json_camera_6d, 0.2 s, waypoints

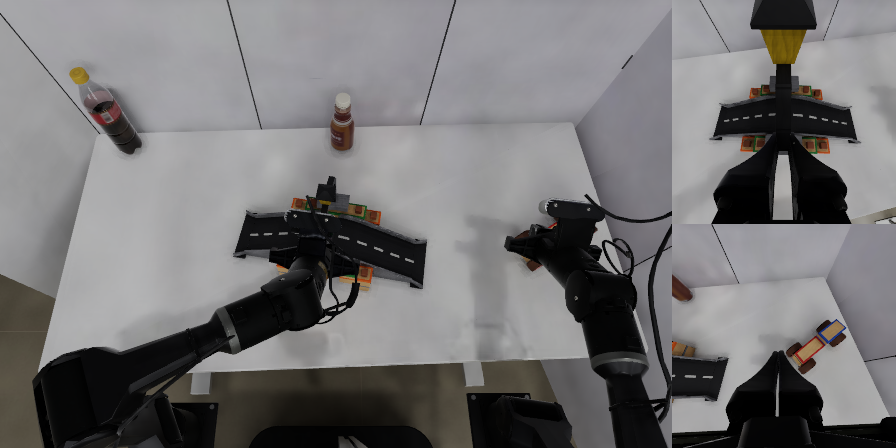R 354 13 737, 7 -35 93, 99 10 -3, 0. L -27 41 736, 10 -24 96, 99 14 -7, 11. Camera 852, 0 -43 -90
{"right": {"position": [0.354, 0.013, 0.737], "rotation": [0.086, -0.931, -0.354, 0.994, 0.105, -0.034], "gripper": 0.000}, "left": {"position": [-0.027, 0.041, 0.736], "rotation": [0.117, -0.959, -0.256, 0.988, 0.140, -0.072], "gripper": 0.011}}

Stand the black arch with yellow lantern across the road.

{"right": {"position": [0.354, 0.013, 0.737], "rotation": [0.089, -0.931, -0.354, 0.994, 0.106, -0.029], "gripper": 0.000}, "left": {"position": [-0.024, 0.040, 0.739], "rotation": [0.130, -0.960, -0.248, 0.986, 0.151, -0.067], "gripper": 0.000}}
